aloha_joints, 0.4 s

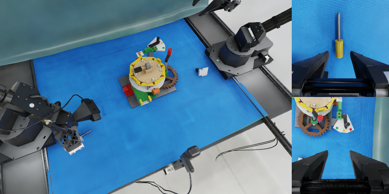R joints -20 -47 36 0 63 -29, 82 -243 297, 20 54 -82, 96 8 28, 39. L joints -28 -11 61 -7 43 -36, -101 314 33, -4 8 -100, -97 -24 2, 37. Camera -331 135 646, 42 -20 -89, -39 -92 2
[-0.489, -0.190, 1.062, -0.121, 0.743, -0.634, 0.58, -0.347, -0.815, 0.628, 0.003, 1.103, -0.505, 0.60]

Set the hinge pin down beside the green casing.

[-0.493, -0.118, 1.085, -0.132, 0.653, -0.621, 0.59, -0.347, -0.815, 0.626, 0.003, 1.103, -0.505, 0.62]
